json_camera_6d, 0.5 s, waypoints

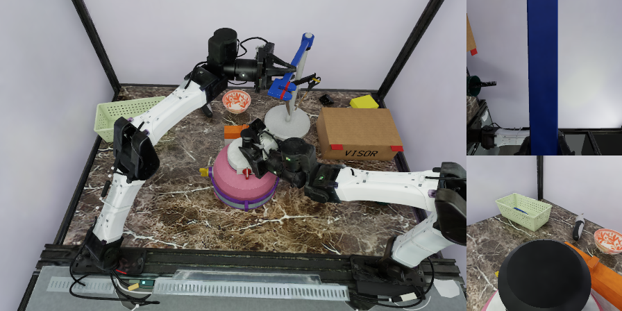R 37 -25 787, -69 -41 59, 70 -59 41, 26. L 150 -216 736, 100 7 -4, 1 -57 -82, 18. Camera 863, 0 -56 -83
{"right": {"position": [0.037, -0.025, 0.787], "rotation": [-0.182, -0.696, -0.695, 0.698, -0.589, 0.407], "gripper": 0.026}, "left": {"position": [0.150, -0.216, 0.736], "rotation": [0.084, -0.816, 0.573, 0.008, -0.574, -0.819], "gripper": 0.018}}

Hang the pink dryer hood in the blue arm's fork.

{"right": {"position": [0.037, -0.027, 0.784], "rotation": [-0.173, -0.692, -0.701, 0.701, -0.586, 0.406], "gripper": 0.000}, "left": {"position": [0.151, -0.215, 0.736], "rotation": [0.067, -0.816, 0.574, 0.012, -0.574, -0.819], "gripper": 0.005}}
